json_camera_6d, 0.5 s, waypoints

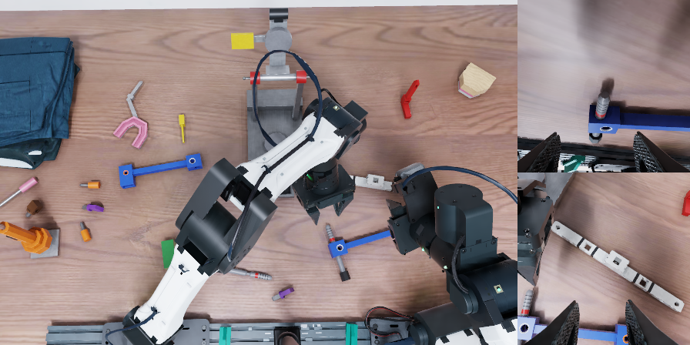R 241 49 750, -20 -39 90, 91 -41 3, 29. L 131 83 853, 16 72 68, 93 -34 14, 45. Camera 891, 0 -33 -94
{"right": {"position": [0.241, 0.049, 0.750], "rotation": [-0.362, -0.824, -0.437, 0.910, -0.414, 0.027], "gripper": 0.029}, "left": {"position": [0.131, 0.083, 0.853], "rotation": [-0.328, -0.606, 0.724, 0.930, -0.341, 0.136], "gripper": 0.045}}

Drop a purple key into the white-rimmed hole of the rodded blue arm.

{"right": {"position": [0.171, 0.113, 0.781], "rotation": [-0.777, -0.424, -0.465, 0.350, -0.905, 0.240], "gripper": 0.029}, "left": {"position": [0.083, 0.012, 0.850], "rotation": [-0.456, -0.563, 0.689, 0.857, -0.488, 0.169], "gripper": 0.046}}
